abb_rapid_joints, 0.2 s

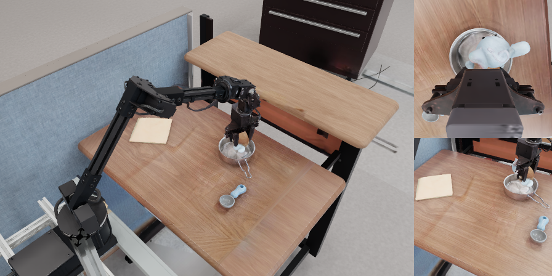R joints -9 39 -20 2 72 -83, 427 -66 63, -2 1 -100, 95 -30 -2, 33. Camera -138 -473 729, 53 49 -69, 68 -73 0
MoveAbsJ [-9.3,39.4,-20.3,2.2,71.7,-82.5], vmax, fine, tool0;
g_MoveTo 32.5;

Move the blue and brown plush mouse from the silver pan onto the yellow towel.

MoveAbsJ [-9.2,37.0,-22.4,2.0,75.1,-82.0], vmax, fine, tool0;
g_MoveTo 25.8;
